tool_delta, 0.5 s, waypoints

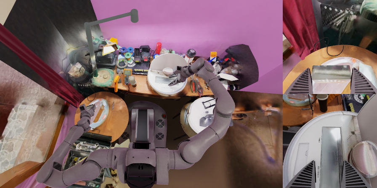R 235 1122 546, -47 88 7, 14 -1 99, 67. L -485 1279 356, -24 77 59, 92 0 38, 100. Camera 1407, -1 93 36, 100 1 0

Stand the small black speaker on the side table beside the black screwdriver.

R482519411478523514485 L428627454483498523460
